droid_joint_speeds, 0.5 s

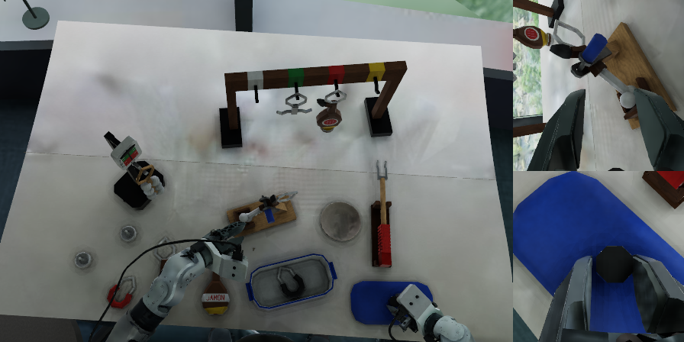R joints 18 -60 -15 2 25 10 60, 205 -292 26, 45 48 -76, 74 -67 1, 30. L joints -28 50 -19 -24 20 8 -47, 325 68 117, 59 -63 -51, -58 11 -81, 36. Camera 73 27 1132, 37 1 -93, 6 -100 1

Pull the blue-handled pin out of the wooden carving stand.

[0.00, 0.00, 0.00, 0.01, 0.01, 0.00, 0.01, 0.46, -0.45, -0.06, -0.43, 0.03, 0.49, 0.00, -0.21, 0.57]
